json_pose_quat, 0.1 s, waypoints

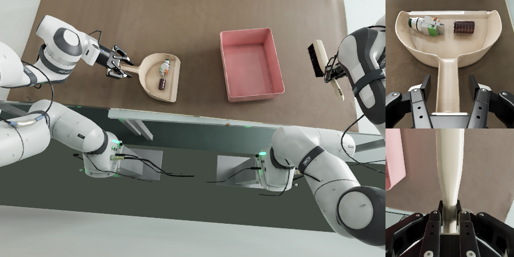R 266 -520 190, 0 0 -100, 19 -98 0, 21. L 309 283 67, -1 -66 -75, -100 2 -1, 59. Camera -163 -24 926, 25 1 -97, 8 -100 1
{"right": {"position": [0.266, -0.520, 0.190], "rotation": [0.000, 0.996, 0.094, -0.002], "gripper": 0.021}, "left": {"position": [0.309, 0.283, 0.067], "rotation": [0.252, 0.654, -0.668, 0.250], "gripper": 0.059}}

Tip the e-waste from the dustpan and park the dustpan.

{"right": {"position": [0.266, -0.521, 0.190], "gripper": 0.000}, "left": {"position": [0.310, 0.284, 0.068], "rotation": [0.253, 0.658, -0.664, 0.249], "gripper": 0.019}}
